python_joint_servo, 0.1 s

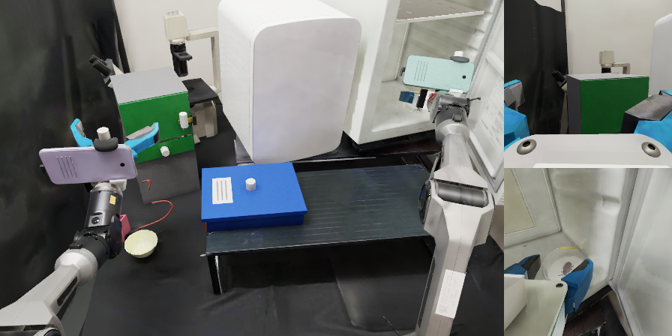R joints -22 124 -124 3 24 134, 651 -560 270, 85 -41 -32, -43 -90 0, 88. L joints -3 85 -50 -5 -43 144, 526 253 332, 96 -4 28, -4 -100 -2, 135. Camera -219 32 744, 79 -9 -61, -12 -99 -1
right.servo_j([-0.379, 2.160, -2.165, 0.056, 0.412, 2.345])
right.gripper.move(0.088)
left.servo_j([-0.050, 1.479, -0.866, -0.087, -0.744, 2.512])
left.gripper.move(0.135)

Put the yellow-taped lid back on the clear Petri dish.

right.servo_j([-0.383, 2.170, -2.181, 0.066, 0.441, 2.337])
right.gripper.move(0.087)
